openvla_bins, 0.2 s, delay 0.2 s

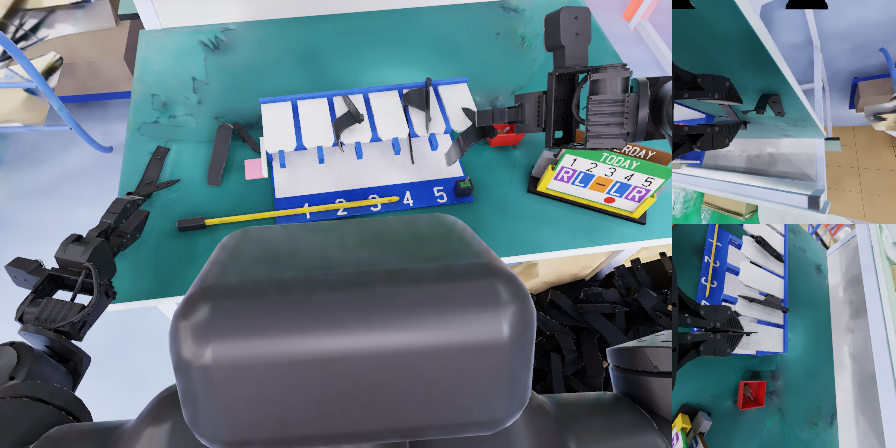R 250 -180 771, -31 -16 94, 95 -14 29, 3. L -365 -29 835, 22 -62 76, 5 -77 -64, 25. Camera 775, 0 -50 -87

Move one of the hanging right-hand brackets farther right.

128 128 128 128 128 128 0 128 128 128 128 128 128 57
